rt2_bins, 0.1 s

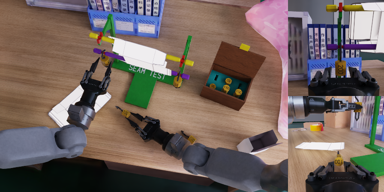R 466 131 26, 42 89 -20, 90 -43 0, 23. L 596 247 167, 100 -10 0, -10 -100 0, 44. Camera 92 -6 1163, 38 8 -92, 21 -98 0

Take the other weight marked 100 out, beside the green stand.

0 129 128 129 128 128 128 224 128 128 128 128 128 128 144
